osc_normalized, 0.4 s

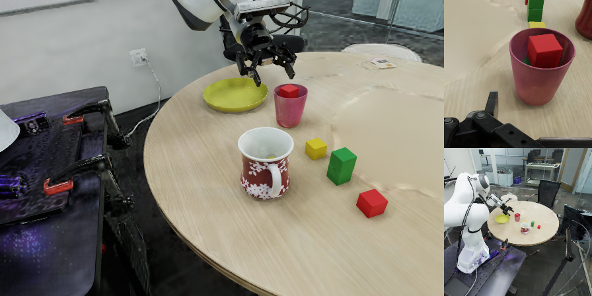R 608 77 80, 0 -88 -47, -100 0 1, 87. Camera 306 -496 375, 20 77 -61, 95 -31 -9

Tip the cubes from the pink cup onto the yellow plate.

[0.012, -0.192, -0.103, -0.001, 0.002, 0.002, -1.00]
